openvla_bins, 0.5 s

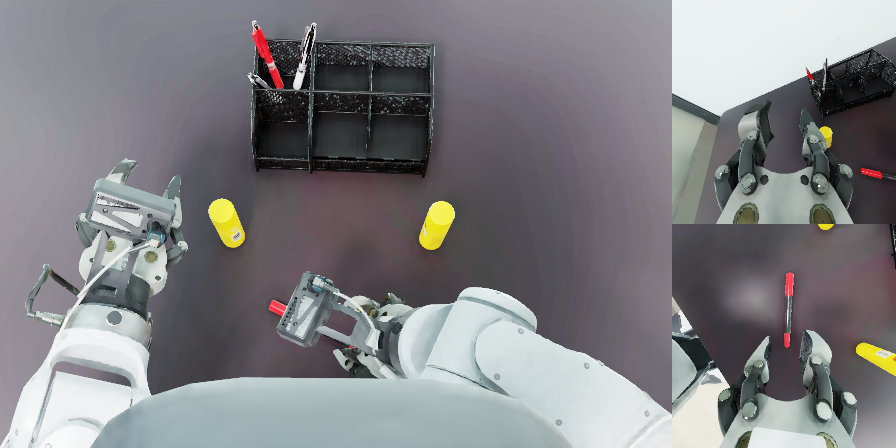R 17 127 924, -45 6 89, 41 -87 27, 40. L -184 -43 804, 11 -86 49, 92 28 29, 37. Camera 1010, 0 -28 -96

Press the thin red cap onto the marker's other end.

129 127 127 128 128 128 86 128 128 128 128 128 128 80
